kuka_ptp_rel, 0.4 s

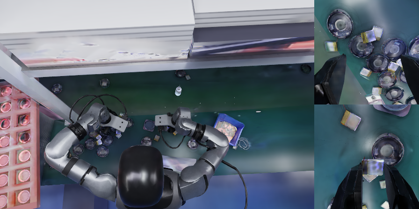R joints -59 -49 50 -22 1 69 75, 247 -94 54, -5 24 -97, 100 -5 -6, 24. L joints -110 77 -107 -15 -24 16 -67, 254 159 101, -6 -12 -99, -91 41 1, 65. Camera 6 -29 1000, 36 -1 -93, -4 -100 0

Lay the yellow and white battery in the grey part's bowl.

R: PTP_REL {A1 -10.04, A2 10.57, A3 6.71, A4 9.49, A5 3.31, A6 3.75, A7 -3.71}
R: GRIP(17.8)
L: PTP_REL {A1 0.05, A2 -0.21, A3 -0.21, A4 0.03, A5 0.12, A6 0.38, A7 0.00}
L: GRIP(66.1)
